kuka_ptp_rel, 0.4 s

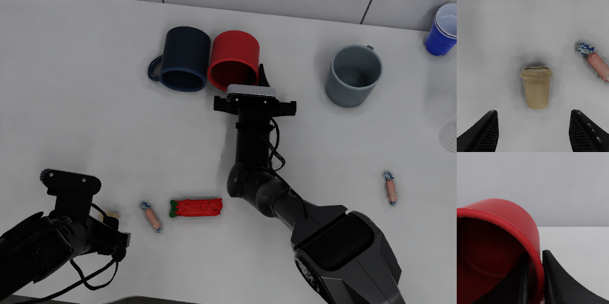R joints 37 154 -96 48 -56 -26, 544 -3 53, 99 6 -11, 6 -100 -2, 9. L joints -31 80 -30 18 31 -44, 221 221 84, 27 1 -96, -1 -100 -1, 52. Camera 105 -9 874, 32 4 -95, 13 -99 0

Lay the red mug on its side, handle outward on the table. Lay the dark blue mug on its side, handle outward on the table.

R: PTP_REL {A1 0.05, A2 0.01, A3 -0.05, A4 0.08, A5 -0.14, A6 -0.03}
R: GRIP(26.5)
L: GRIP(51.7)
